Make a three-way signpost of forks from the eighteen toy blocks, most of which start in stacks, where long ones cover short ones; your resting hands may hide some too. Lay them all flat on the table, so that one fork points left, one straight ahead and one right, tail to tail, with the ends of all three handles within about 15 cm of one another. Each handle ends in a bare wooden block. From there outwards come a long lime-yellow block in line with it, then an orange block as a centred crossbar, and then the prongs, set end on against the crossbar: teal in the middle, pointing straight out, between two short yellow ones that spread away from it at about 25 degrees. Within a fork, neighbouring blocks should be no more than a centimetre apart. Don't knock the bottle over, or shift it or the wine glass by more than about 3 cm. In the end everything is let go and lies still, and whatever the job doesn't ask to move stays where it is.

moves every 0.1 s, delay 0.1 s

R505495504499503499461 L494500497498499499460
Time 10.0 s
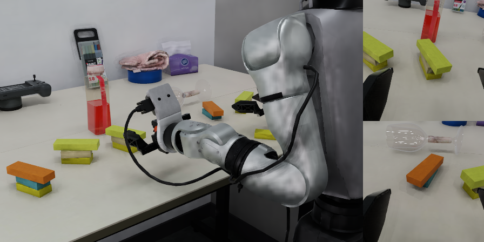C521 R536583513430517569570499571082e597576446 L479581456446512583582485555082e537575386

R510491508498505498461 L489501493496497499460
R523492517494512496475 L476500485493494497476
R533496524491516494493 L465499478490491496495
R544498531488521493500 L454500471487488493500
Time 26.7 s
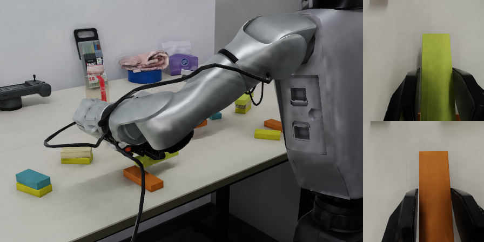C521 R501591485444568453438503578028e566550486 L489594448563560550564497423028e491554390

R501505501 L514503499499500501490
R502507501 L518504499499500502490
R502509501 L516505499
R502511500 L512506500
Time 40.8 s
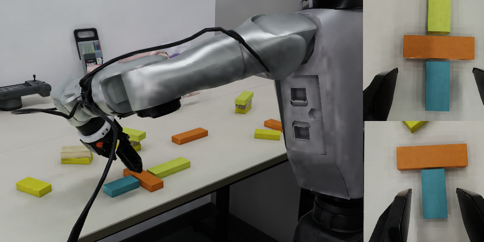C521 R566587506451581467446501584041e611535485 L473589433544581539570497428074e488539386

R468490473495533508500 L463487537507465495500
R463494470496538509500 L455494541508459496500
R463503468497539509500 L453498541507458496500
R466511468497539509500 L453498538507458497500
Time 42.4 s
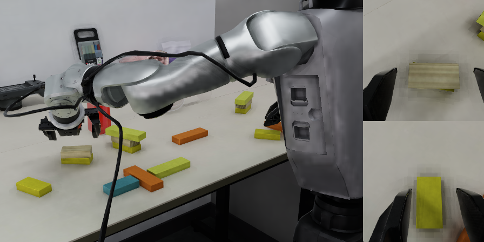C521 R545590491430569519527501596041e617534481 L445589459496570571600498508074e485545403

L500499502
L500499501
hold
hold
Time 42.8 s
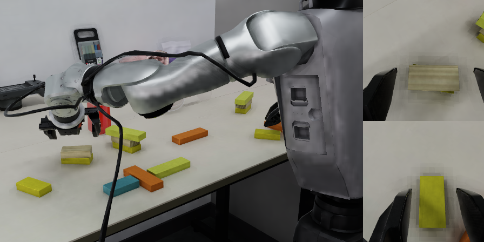C521 R545590490430569518527502596041e617535481 L445589460496570571600498508074e485545404

hold
R500507500 L500506499
R500513500 L500513499500501501500
R500519501 L500519498
R501520502 L500524496
R502517502 L500520495
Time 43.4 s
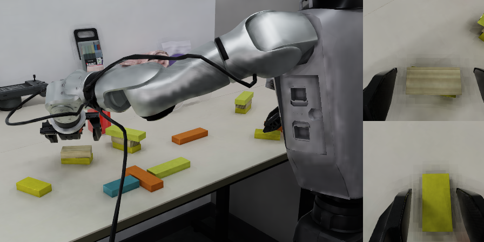C521 R545595490430569518527503596041e616539480 L445593461496568573600498507074e486547405

R502513503 L500517495
R502507502 L500510495
R501503501 L501508496
R501501501501500500460 L501504497498501500460
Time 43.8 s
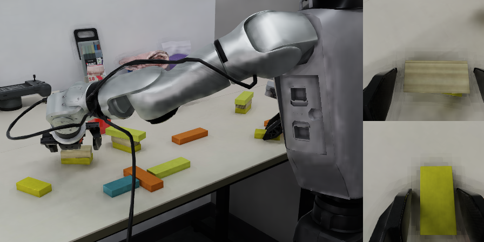C521 R545598490430569518528503596041e616541480 L445596460496569573600498507074e487548407

R501501501501500499460 L501504498498501500460
R500501501501500499472 L502504498498501500460
R501501501501500499472 L501504498498501500460
R500501500500500500472 L501503499498501499460
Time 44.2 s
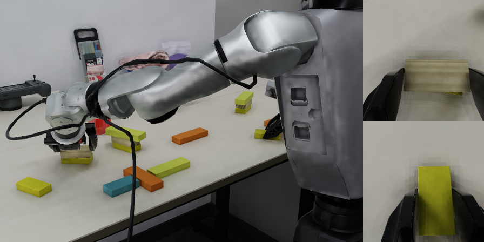C521 R545598490430569518528502596029e616541480 L445596460496569572600499507059e487548407

R500500500 L501503498498500499460
R500490500 L501493498
R501480500 L501483498
R502469501500499501490 L508472500501503500490
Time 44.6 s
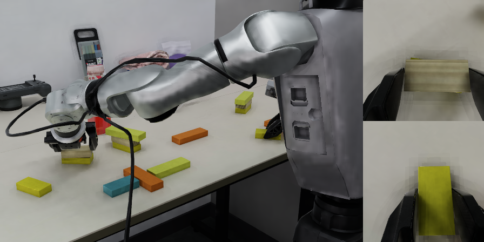C521 R546596490431570519527501596029e616538480 L445595459497571570600498506059e486547405

R502463501500497502490 L515466503502505500490
R507469503499494502490 L534467507503512500490
R511477504498491502490 L548471510503517499490
R516486508498489503490 L562480511503522499490
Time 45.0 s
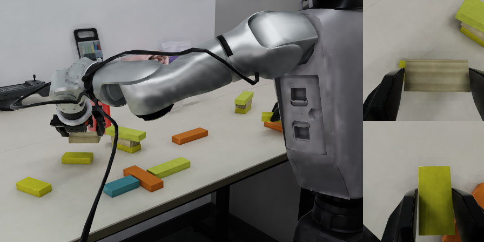C521 R550587491431571514521501598029e617525480 L455586458506572569600498494059e486544397

R519491512500487503490 L569485511503524500490
R521495514501486503490 L573490510504526500490
R524497514501486502490 L573490510504527500490
R526502515501486502490 L572496510504526500490
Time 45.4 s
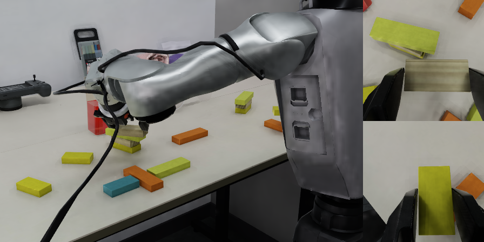C521 R558585494428569501505503600029e616519478 L481584461528571565593497463059e487543391

R528507515501486501490 L571504507502526500490
R528511515501486500490 L570513505501525500490
R529513514501486499490 L568518505501525501490
R526511513502489499490 L557519505502521501490e506524517
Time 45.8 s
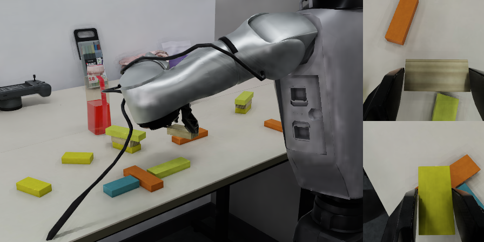C521 R567589497428568488487504599029e618523479 L507588462548570553576496436059e488547393

R522507513503491499490 L546519504502517501490e507523516
R515504510502494499490 L528513503501511501490
R510502508502496500490 L517509501500508501490
R505500506 L508503502501504501490
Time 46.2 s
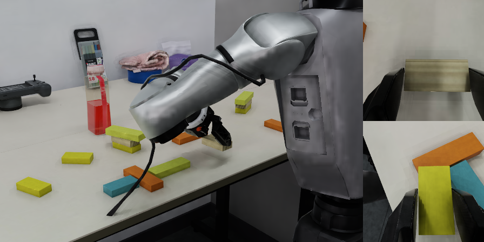C521 R573591499429568482478504598029e619529479 L520594463556570545565497424059e489553398

R502499505 L503500503
R501498504 L500498503
R501498504 L501497503
R500498504 L500497503
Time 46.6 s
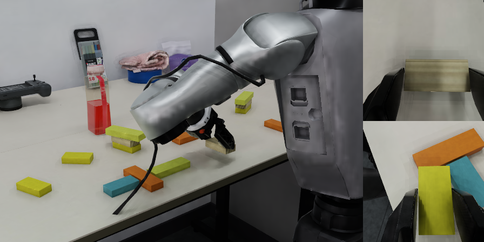C521 R573592500429568481477503597029e619530479 L521595462556570544564497423059e489553398

R501498504 L500497503
R500498503 L500497503
R500498502 L499498502
R500499502 L499498502
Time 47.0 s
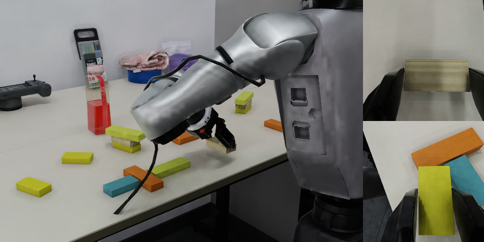C521 R574592500429569482477503597029e619530479 L521594463556570544564497423059e489554398

R500499502 L499498502
L499499501
L500500500
hold
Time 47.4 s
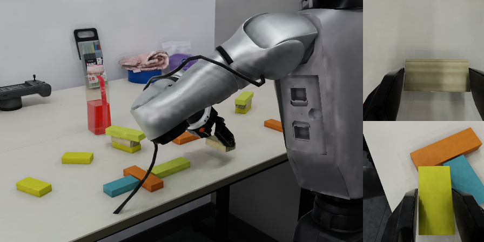C521 R574591500429569482477502597029e619530479 L521594463556570545564498423059e490554399

hold
R500502500 L505500499
R501504500500499499490 L510501498
R502506499 L518502497
R502508498 L524504495
R502510498 L521507494
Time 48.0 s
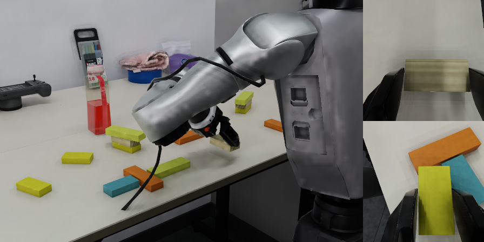C521 R574592501430569482477502597029e619531479 L525594463556569546564499423059e490555399

R502511498 L515508494
R501512498 L508512496
R500512499 L504515497
R499511499 L501514499
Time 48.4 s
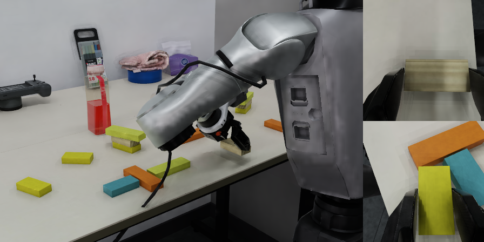C521 R573596501429568482477501597029e619534479 L529597463556569545564498423059e491557400

R500509499 L500512500
R500506499 L501508499
R501504499 L502505498
R501503498 L502503497
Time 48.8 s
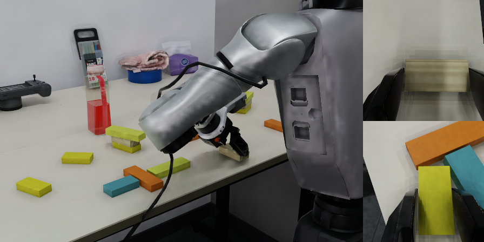C521 R573597501430569482476501597029e618536479 L528599463556569546564499423059e492558400

R501503498 L502503497
R500503497 L502503497
R500502497 L502503497
R500501498 L502502497
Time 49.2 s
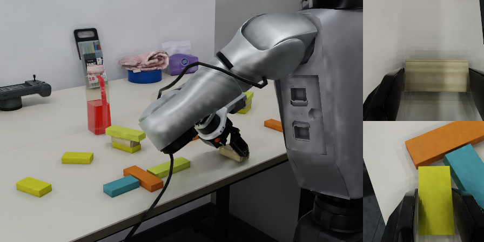C521 R573598501430569482477502597029e618536479 L528599463556569545564499423059e492558400

L501501498
hold
hold
hold
R500500500499500500514 L500500500500500500514
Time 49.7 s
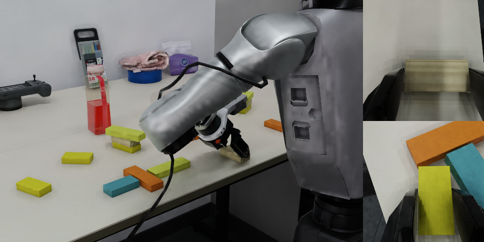C521 R573598501430569482477502597029e618536479 L528600463556570545564498423059e492558399

R501500500499500500508 L500500500500500500514
R501500500500500500505 L501500500500500500511
hold
hold
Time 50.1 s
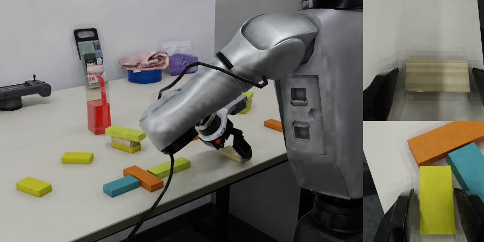C521 R573598500430569481476502597037e618536479 L529599463556569545564498423071e492558399

hold
hold
R500490500 L500490500
R500480500 L500480500
R498470504499504501508 L492469499500495499473
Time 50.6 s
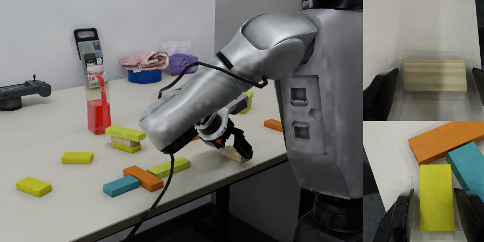C521 R575596500432570481476503597037e618533479 L529597462556570544564498423071e492557399

R496465508499508502508 L485464497500491499473
R496468516500517502505 L468469492501482500485
R496473522500523502500 L456476487501475500500
R498485529500530503500 L441485483501467500500
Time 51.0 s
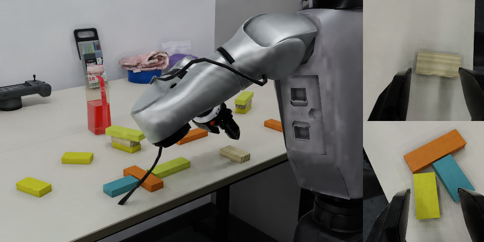C521 R574585505430571492491502600044e618522478 L519588458547571553577496436044e491552392

R500494533500534502500 L433488484503463501500
R503500534499537501500 L427490484504461502500
R505500535499537500500 L424489485505460503500
R505500535499537500500 L422489484504460503500
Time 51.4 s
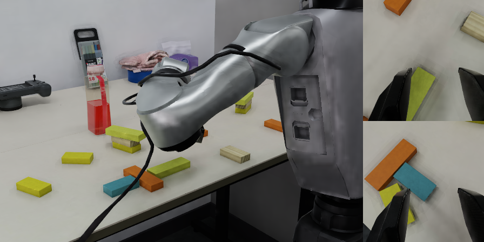C521 R575584518432570522533502594044e616518478 L496588450519572567597496478044e494548379

R505499535500536500500 L421490482503460503500
R504499535500536501500 L421492478502459502500
R504500534500536501500 L422495475501458501500
R505500533499536501500 L423497472501458500500
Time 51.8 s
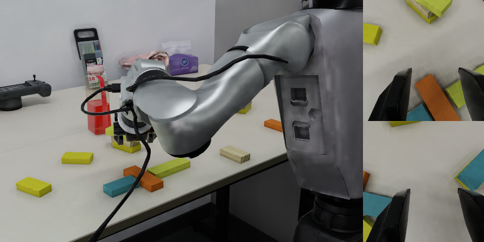C521 R576584531448570550570502571044e616521479 L470586443483570569597499525044e497549376

R505499533499536500500 L424498471500459500500
R507499533500536499500 L426502470500459500500
R508499532500535499500 L429506470500460499500e490511527
R508501528500529499500e491536509 L441514472499466499500
